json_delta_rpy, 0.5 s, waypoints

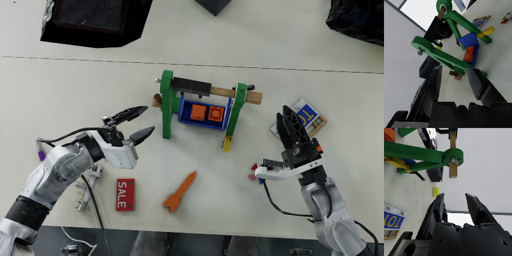R 342 -132 193, 90 44 -1, 1 0 100, 40. L 321 125 137, 62 -74 -26, -63 -27 -73, 43. Camera 145 19 834, 24 2 -97, 10 -100 0

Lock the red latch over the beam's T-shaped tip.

{"right": {"position": {"x": 0.0, "y": 0.0, "z": 0.1}, "grip": 0.50}, "left": {"position": {"x": 2.6, "y": 51.6, "z": -50.9}, "rotation": {"roll": 30.9, "pitch": 14.5, "yaw": -3.1}, "grip": 0.55}}
